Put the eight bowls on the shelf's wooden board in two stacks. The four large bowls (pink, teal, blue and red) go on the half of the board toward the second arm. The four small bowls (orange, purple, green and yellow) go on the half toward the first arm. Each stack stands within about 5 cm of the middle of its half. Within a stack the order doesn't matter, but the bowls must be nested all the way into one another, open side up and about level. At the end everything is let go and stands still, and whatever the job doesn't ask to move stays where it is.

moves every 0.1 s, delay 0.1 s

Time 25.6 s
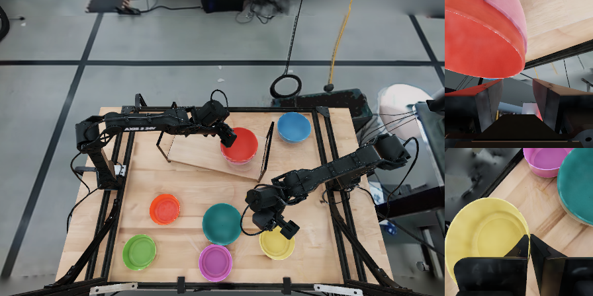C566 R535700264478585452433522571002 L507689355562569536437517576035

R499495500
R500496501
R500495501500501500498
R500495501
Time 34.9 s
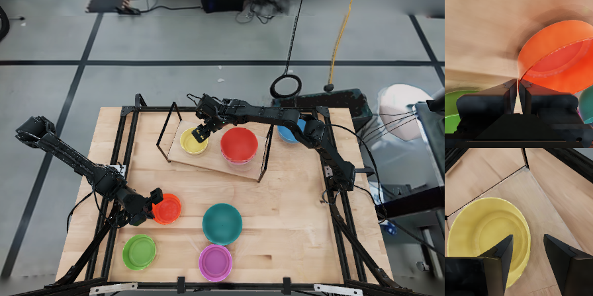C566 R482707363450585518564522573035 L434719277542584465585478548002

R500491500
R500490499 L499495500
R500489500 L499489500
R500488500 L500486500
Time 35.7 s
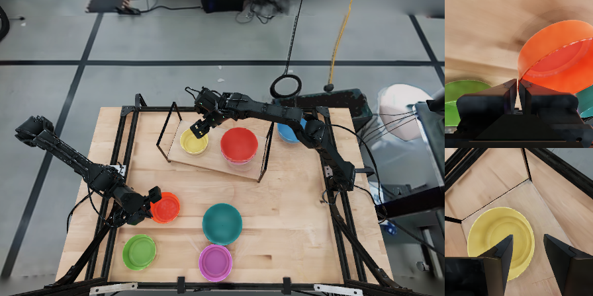C566 R481698363450584518564523573035 L433714277541584465585478548002

R500497500
R500496501
R500496501
R499498500
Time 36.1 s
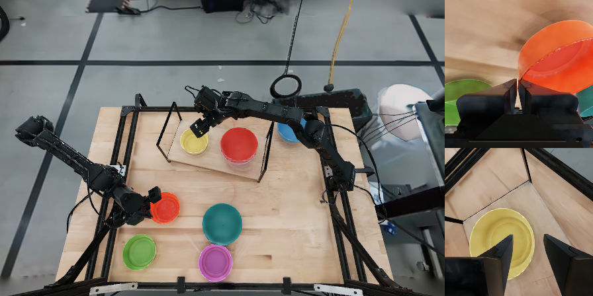C566 R481697363450584519564522573035 L433714277541584465585478548002

hold
hold
hold
hold
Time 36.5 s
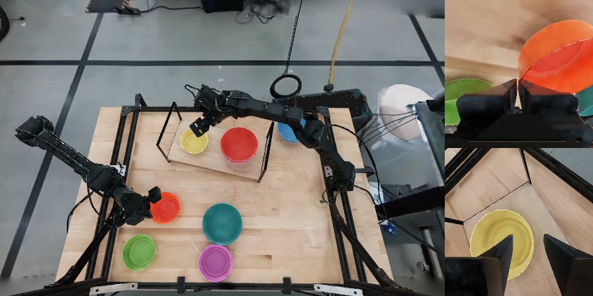C566 R481696363450584519565522573035 L434714277541584465585478548002

hold
R500502487499497499500
R500506456498491496500
R503510417497484493500
R513513386497478490500
R528515373497474488500
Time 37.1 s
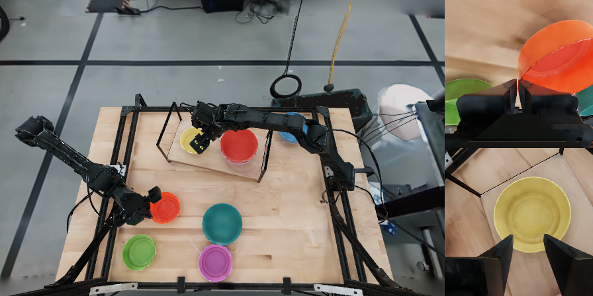C566 R482699341453588509554521581035 L434714277541584465585478548002

R543517377498474488500
R550515394499476489500
R548513421500480491500
R533507454500488494500
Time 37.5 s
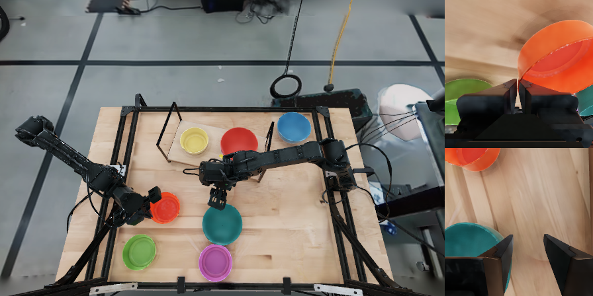C566 R498705295468594492526516595035 L434714277541584465585478548002

R515502482500495498500
R503501498
hold
hold
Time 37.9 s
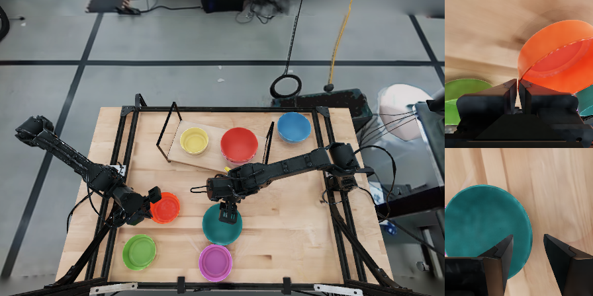C566 R504706287472595490519516597035 L434714277541584465585478548002

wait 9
L504498502500497500499
L515492508500491500499
L531483518500482500499
L543476530500474500499
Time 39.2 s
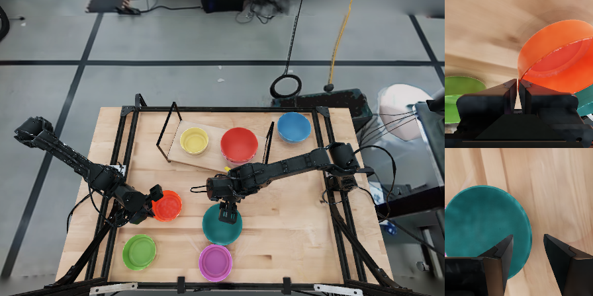C566 R504706287472595490519516597035 L437712279544584469581478555002

L552471542500468500499
L555470555500463500499
L554470568500461500499
L548471576499461500499
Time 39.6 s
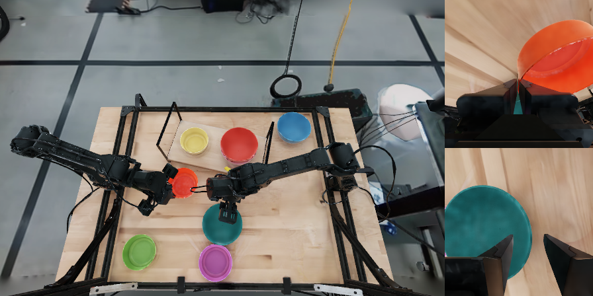C566 R504706287472595490519516597035 L461699300554584496541478588002

L539474581499462500499
L529477580500465499499
L519482572500470499499
L510487557500477500499
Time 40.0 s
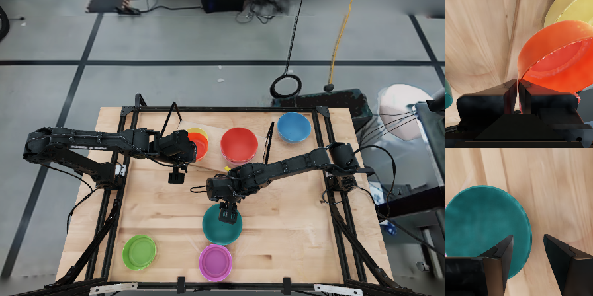C566 R504706287472595490519516597035 L473691327551584519500478598002

L504492535500486500499
L502497514500495500499
L500501503
hold
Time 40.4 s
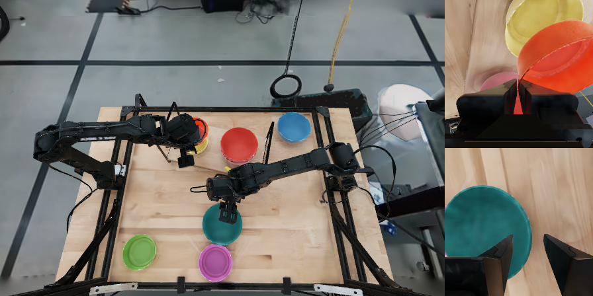C566 R504706287472595490519516597035 L475688338547584527483478596002

L500501501
L500499501
R500505500 L499504500
R501510500 L498509499
R501513499 L498513499
R500513500 L498513500
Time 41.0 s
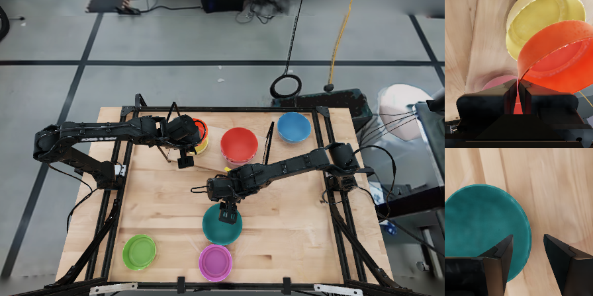C566 R504709287472595490519516597035 L474692338547584527484478596002

R500513500500500499489 L499511501
R501512500500500499489 L499511500
R501509500500500500469 L500511500
R500505500500500500474 L500511501
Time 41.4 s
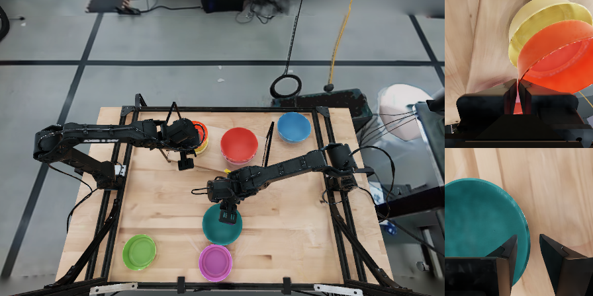C566 R504713287472596490519516597019 L474695338547584527484478596002

R500504499500500500488 L500512501
R500502500 L501512500
L500512500
R501500501 L500512500
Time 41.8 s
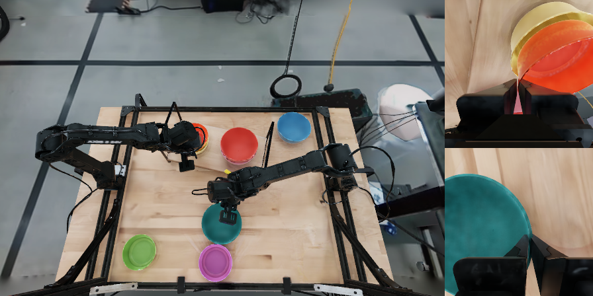C566 R504714287471595490519516597002 L474701338547584527484478596002

R501495500 L500510501
R500490500 L501508500
R500491500 L500506500
R500491500 L500504500
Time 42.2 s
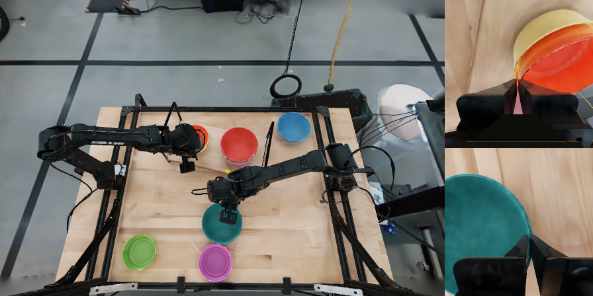C566 R504712287472596490519516597002 L474704338547584527484478596002

R500491500 L500503500
R500491500 L500502500
R499494500 L500501500500500500535
R499497499 L500500500500500500535
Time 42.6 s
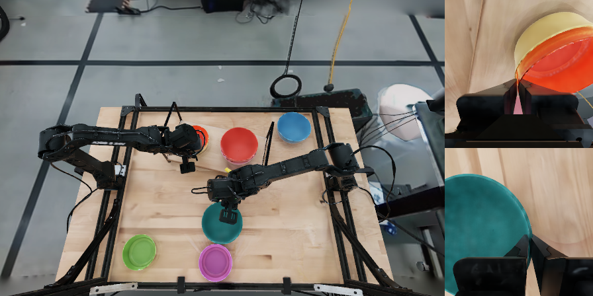C566 R504709287472596490519516597002 L474704338547584527484478596010

L500497500500500500526
L499494501500499500506
L500494499
L500495500
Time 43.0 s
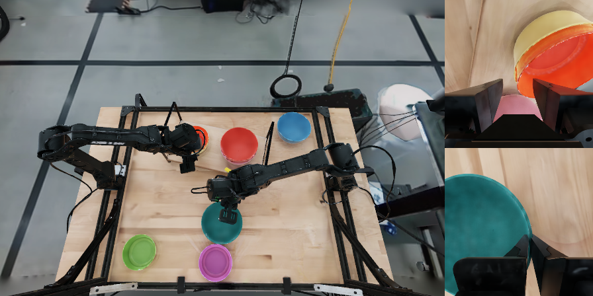C566 R504709287472595490519516597002 L474703338547584527483478596036

L500495500
L499495501
L500495501
L500496500
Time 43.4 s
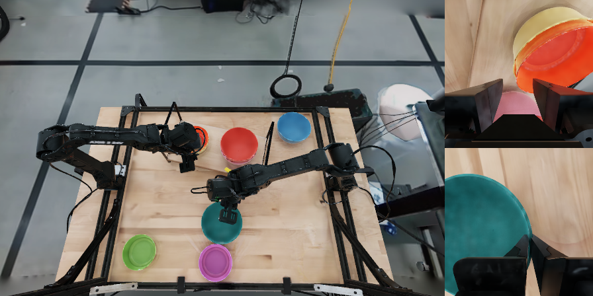C566 R504708287472595490519516597002 L474701338547584527483478596036

L500495500
L500497500
L500497500
L500496500
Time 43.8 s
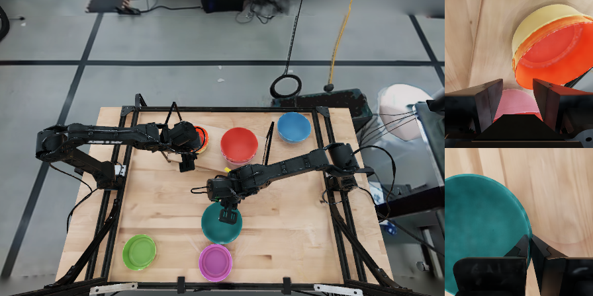C566 R504708287472595490519516597002 L474700338547584527483478596036

L500495501
L500495500
L500496500
L500496500
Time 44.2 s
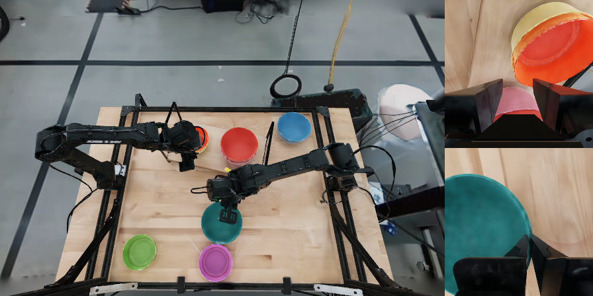C566 R504708287472595490519516597002 L474698338547584527483478596036

L500495501
L500497500
hold
hold
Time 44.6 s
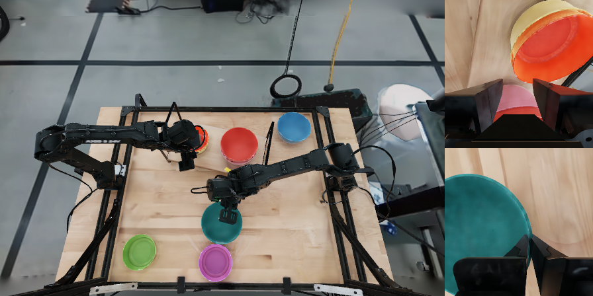C566 R504708287472595490519516597002 L474697338547584527483478596036

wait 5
L500501495500502500500
L503504480498506501500
L504508460495511502500
L502511440492516503500
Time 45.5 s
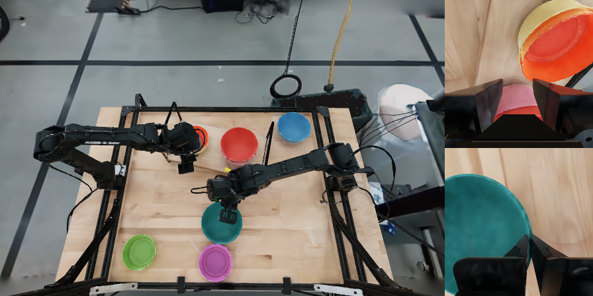C566 R504708287472595490519516597002 L475698331548585522491480598036

L496514425490519505500
L488515415488522506500
L478515411488524508500
L467516410489525510500
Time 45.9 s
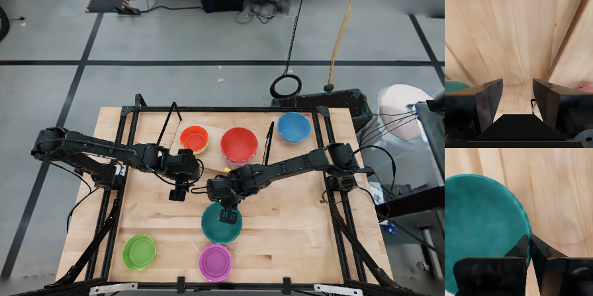C566 R504708287472595490519516597002 L470704299543590494521496598036

L456514415490525511500
L448513424491523512500
L446510435493522512500
L447509448494519511500
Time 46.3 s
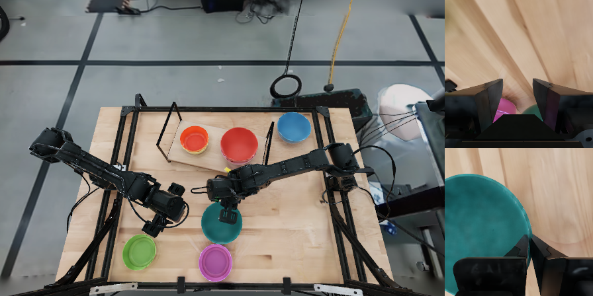C566 R504708287472595490519516597002 L453708272525593474548511587036

L452507462496516510500
L462505474498512508500
L478502485499507504500
L491501494499503502500
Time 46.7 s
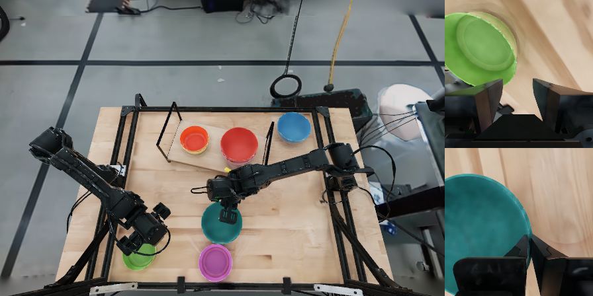C566 R504708287472595490519516597002 L436710258507594467563522575036

L498501499
hold
hold
hold
